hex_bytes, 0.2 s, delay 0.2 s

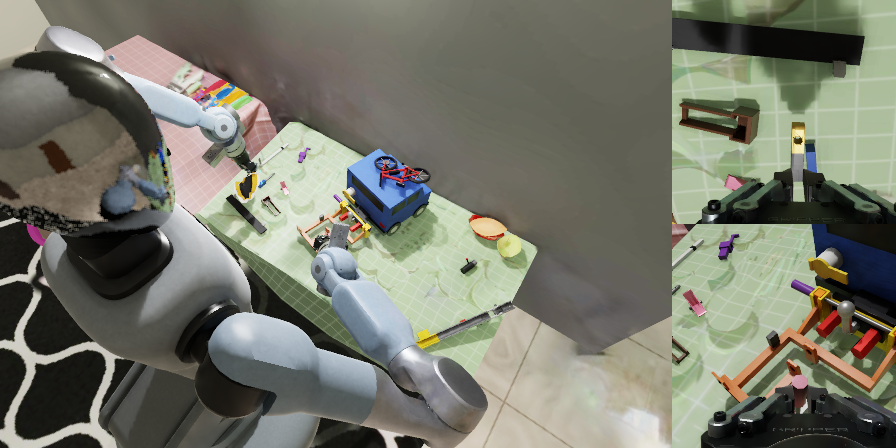R -17 998 603, -5 71 70, 97 20 -13, 12. L -268 1035 861, 17 97 19, -74 0 67, 10. Camera 1122, 0 84 55, 100 0 0

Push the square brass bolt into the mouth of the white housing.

7B784D7CB9167D9845FFF7B46B67D380883482EFFF
